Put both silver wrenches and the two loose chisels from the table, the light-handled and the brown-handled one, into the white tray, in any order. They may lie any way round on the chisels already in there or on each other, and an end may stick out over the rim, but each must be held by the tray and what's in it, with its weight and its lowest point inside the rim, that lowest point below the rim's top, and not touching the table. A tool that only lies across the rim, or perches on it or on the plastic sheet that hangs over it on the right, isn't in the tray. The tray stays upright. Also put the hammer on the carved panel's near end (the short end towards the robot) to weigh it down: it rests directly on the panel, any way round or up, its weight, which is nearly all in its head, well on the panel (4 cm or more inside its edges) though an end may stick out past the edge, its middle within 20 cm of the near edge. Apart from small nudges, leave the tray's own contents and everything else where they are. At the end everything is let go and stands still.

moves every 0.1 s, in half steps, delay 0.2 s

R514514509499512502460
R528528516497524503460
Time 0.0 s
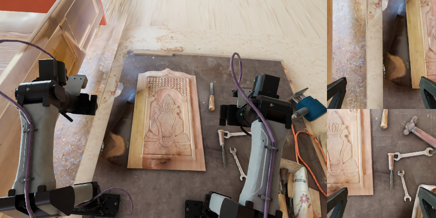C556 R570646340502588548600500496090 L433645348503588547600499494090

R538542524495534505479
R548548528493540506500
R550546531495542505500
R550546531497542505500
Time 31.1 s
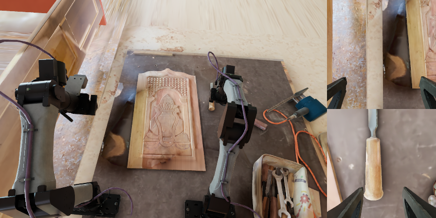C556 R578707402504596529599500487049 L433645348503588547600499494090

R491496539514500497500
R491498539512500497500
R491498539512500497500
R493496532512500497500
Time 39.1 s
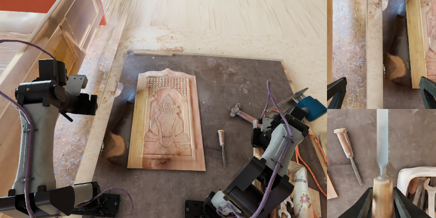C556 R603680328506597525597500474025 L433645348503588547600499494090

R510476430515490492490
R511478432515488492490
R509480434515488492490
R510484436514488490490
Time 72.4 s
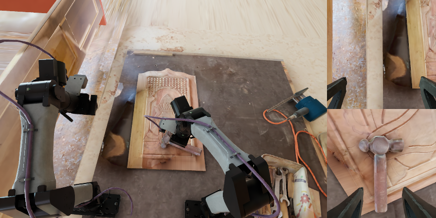C556 R523688340487597521536485592049 L433645348503588547600499494090

hold
hold
hold
hold
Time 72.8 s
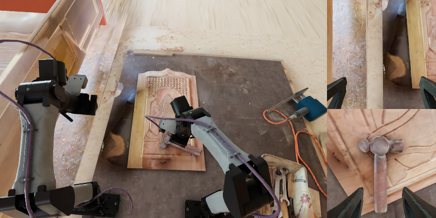C556 R522688340486597521535485592049 L433645348503588547600499494090

done
